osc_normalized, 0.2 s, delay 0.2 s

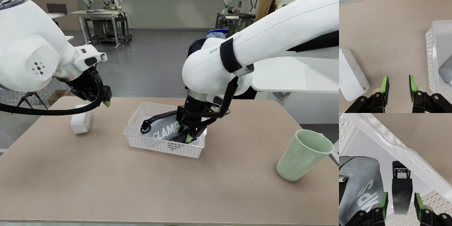R 443 -51 42, -14 22 -97, -86 -52 0, 46. L 505 255 141, 37 -17 -91, -19 -98 11, 36. Camera 21 9 484, 78 -1 -62, 1 -100 2

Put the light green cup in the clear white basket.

[-0.001, -0.005, 0.172, -0.002, -0.004, 0.001, -0.08, 0.000, 0.000, 0.000, 0.000, 0.000, 0.000, 0.12]
